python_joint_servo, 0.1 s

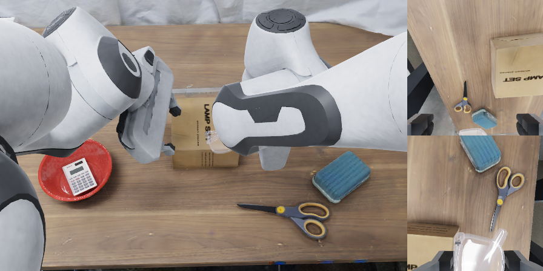R joints 24 5 -4 -135 0 140 149, 476 -82 201, 0 0 -100, -100 -8 0, 43. L joints 10 5 -21 -133 -42 131 -18, 485 83 224, -8 -53 -84, 99 -14 -1, 77. Camera 11 43 874, 57 -2 -82, -4 -100 0
right.servo_j([0.417, 0.080, -0.073, -2.363, 0.005, 2.441, 2.609])
right.gripper.move(0.043)
left.servo_j([0.171, 0.087, -0.361, -2.324, -0.733, 2.279, -0.319])
left.gripper.move(0.077)

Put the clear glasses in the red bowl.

right.gripper.move(0.037)
left.servo_j([0.137, 0.008, -0.402, -2.403, -0.948, 2.348, -0.343])
left.gripper.move(0.078)
